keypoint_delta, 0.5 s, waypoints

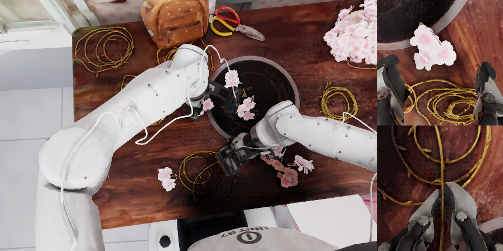R 113 901 59, -58 74 -32, -48 1 88, 3. L 42 857 220, 19 98 -8, -35 -1 -94, 85. Camera 930, 0 98 18, 100 0 0

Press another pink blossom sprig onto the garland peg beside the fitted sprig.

R500500500498500504502500496 L496503508485502502492501509
